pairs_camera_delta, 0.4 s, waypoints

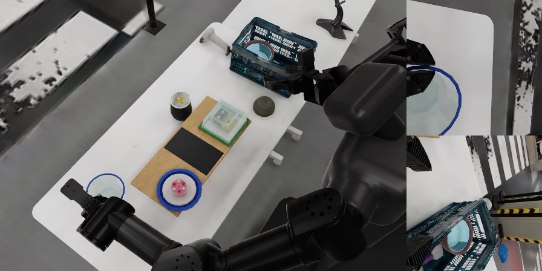R 268 -231 1435, -50 -34 80, 83 -44 34, 94. L -369 230 1265, -39 4 92, 62 -73 29, 8. Camera 1332, 0 -51 -86

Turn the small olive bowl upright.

R: position x=+3 y=+67 z=+75 rotation rx=+9.9 ry=-7.5 rz=-4.2 grip=+7 | L: position x=+0 y=+0 z=+0 rotation rx=+0.2 ry=+0.2 rz=+0.1 grip=-8
